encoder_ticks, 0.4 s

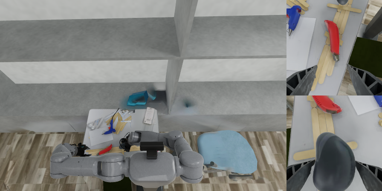R joints -45 -92 -10 -64 42 40 7, 271 214 55, 5 43 -90, 100 -8 2, 66. L joints 67 -4 -6 -64 -40 -33 -42, 198 498 119, 20 -45 -87, -92 -40 0, 51. Camera -159 20 1510, 55 2 -84, 0 -100 -3
1533,1004,1930,1315,2523,2501,2128,66,2810,2005,1980,1316,1589,1668,1571,51

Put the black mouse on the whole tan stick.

1479,930,1923,1437,2517,2458,2119,31,2810,2005,1980,1316,1589,1668,1571,52
